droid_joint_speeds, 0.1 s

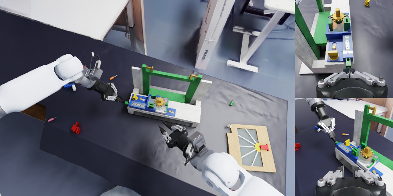R joints 19 24 -70 126 78 -22 3, 438 -29 175, 47 67 -58, 82 -58 1, 22. L joints -13 -31 58 -82 -38 13 59, 517 179 96, 6 -63 -78, -100 -9 0, 0. Camera 198 -45 898, 42 14 -90, 31 -95 0

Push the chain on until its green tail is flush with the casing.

[0.00, 0.00, 0.00, 0.00, 0.00, 0.00, 0.00, 0.75, 0.00, -0.05, 0.00, -0.02, -0.01, 0.05, -0.04, 1.00]
